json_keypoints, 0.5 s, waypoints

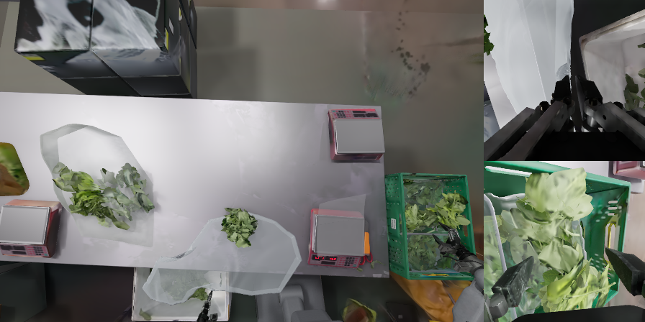R 487 -701 204, 60 -1 -80, 80 -2 60, 88. L 203 551 21, 66 -31 -68, -62 28 -73, 10. Camera 780 316 1458, 13 -1 -99, -9 -100 0
{"right": {"points": [415.4, -699.7, 299.9, 443.8, -699.8, 171.4, 530.5, -702.2, 236.0]}, "left": {"points": [124.2, 588.7, 102.9, 194.2, 555.7, 9.9, 212.7, 547.3, 31.6]}}

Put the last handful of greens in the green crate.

{"right": {"points": [414.2, -696.2, 319.1, 447.8, -696.1, 191.9, 531.8, -695.8, 260.1]}, "left": {"points": [124.0, 588.4, 102.6, 197.1, 554.1, 13.3, 209.5, 548.5, 27.9]}}
